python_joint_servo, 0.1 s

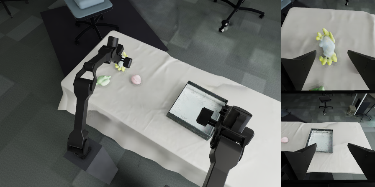R joints 0 70 73 -44 0 0, 353 -256 324, 75 -1 -67, -1 -100 0, 86. L joints 15 137 109 -27 6 9, 576 388 88, 58 4 -82, 7 -100 0, 84. Camera -52 -110 996, 45 25 -86, 49 -87 0
right.servo_j([-0.008, 1.227, 1.271, -0.770, -0.001, -0.006])
right.gripper.move(0.086)
left.servo_j([0.265, 2.384, 1.895, -0.472, 0.107, 0.165])
left.gripper.move(0.084)

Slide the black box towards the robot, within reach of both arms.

left.servo_j([0.268, 2.348, 1.891, -0.507, 0.113, 0.171])
left.gripper.move(0.086)
